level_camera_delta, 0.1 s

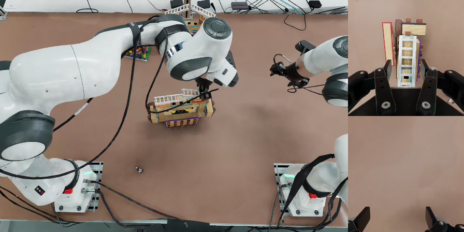R 473 842 463, -4 97 25, 85 17 -50, 88. L 101 746 361, 1 100 2, 15 2 -99, 51. Camera 1044, -1 95 33, 100 1 0

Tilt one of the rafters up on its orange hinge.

R500500500 L503496498498501499500
